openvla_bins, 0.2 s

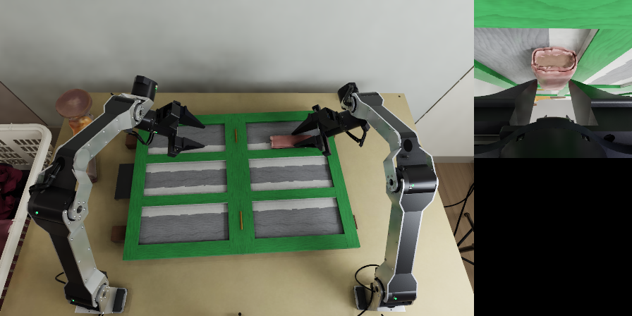R 183 -59 861, -82 30 49, 6 89 -44, 38. L -102 -62 790, 82 22 53, -5 -89 45, 61. Camera 810, 1 -45 -89

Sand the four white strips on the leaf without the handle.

119 128 128 128 128 128 0 128 128 128 128 128 128 180
